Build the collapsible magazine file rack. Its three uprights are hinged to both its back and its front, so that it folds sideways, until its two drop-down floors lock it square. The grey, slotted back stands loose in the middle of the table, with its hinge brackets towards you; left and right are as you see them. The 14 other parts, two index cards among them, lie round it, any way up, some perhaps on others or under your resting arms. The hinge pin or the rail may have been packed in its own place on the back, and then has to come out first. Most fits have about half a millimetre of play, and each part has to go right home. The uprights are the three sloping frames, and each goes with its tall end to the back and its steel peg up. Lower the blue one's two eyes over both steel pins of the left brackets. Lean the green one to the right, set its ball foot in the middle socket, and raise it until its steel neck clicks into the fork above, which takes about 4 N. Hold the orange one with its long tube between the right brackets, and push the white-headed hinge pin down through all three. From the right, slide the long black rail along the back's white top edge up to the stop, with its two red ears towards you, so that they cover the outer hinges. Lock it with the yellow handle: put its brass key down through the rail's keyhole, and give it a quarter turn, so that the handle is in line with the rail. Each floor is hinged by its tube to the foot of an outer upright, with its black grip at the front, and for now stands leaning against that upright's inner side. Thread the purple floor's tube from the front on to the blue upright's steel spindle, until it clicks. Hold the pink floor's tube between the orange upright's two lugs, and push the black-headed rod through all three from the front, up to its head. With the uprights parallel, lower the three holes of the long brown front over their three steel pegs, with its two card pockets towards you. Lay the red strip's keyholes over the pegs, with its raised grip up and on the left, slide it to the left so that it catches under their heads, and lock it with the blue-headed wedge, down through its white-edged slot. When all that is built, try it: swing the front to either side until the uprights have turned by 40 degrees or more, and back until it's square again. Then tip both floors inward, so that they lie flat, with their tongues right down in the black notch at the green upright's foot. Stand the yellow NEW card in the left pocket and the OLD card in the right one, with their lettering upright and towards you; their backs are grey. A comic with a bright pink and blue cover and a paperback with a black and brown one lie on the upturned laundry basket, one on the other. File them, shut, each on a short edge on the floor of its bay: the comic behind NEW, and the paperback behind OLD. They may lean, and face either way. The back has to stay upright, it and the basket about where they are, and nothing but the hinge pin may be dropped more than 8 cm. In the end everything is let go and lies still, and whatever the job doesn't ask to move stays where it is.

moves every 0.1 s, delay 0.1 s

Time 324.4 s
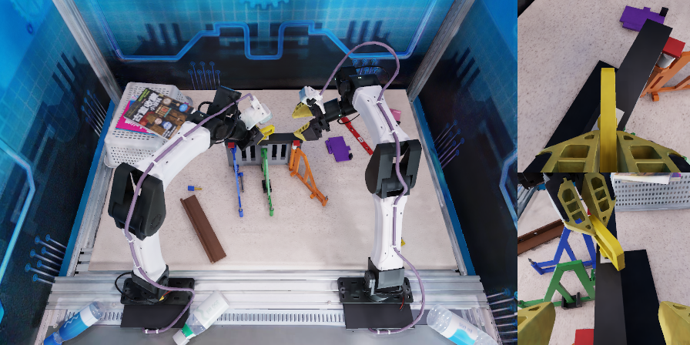C560 R524688398411546493499513599067 L496696394562572531543502410009

L497512492493530500493
L497511493493529499493
L497511495494527499493
L497510498494525499493
L497510500495521499493
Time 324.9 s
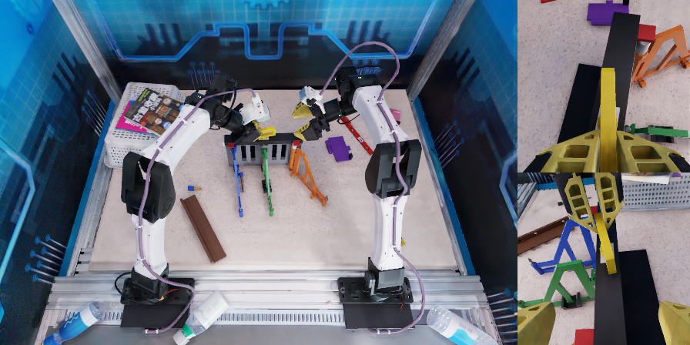C560 R524688398411546493499513599067 L496695395567573513518501402009

L497510502495518499493
L497510501496513498493
L496510501496509497493
L497510500497506497493
L497510501497504497493
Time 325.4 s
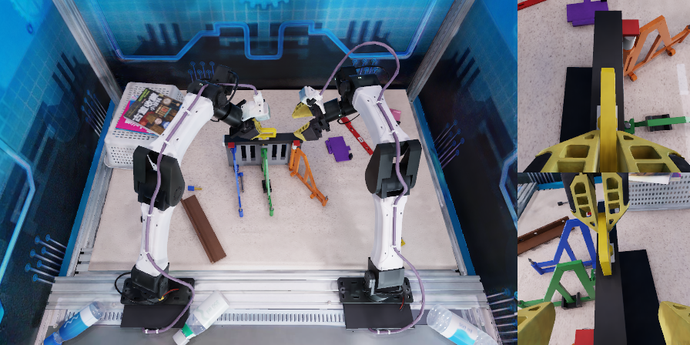C560 R524688398411546493499513599067 L495695396567574503505500400009

L497510501496503497493
L497510501496503497493
L497510501496503497493
L497510501496503497493
L497510501496503497493
L497509501496503498493
L498509500496501499493
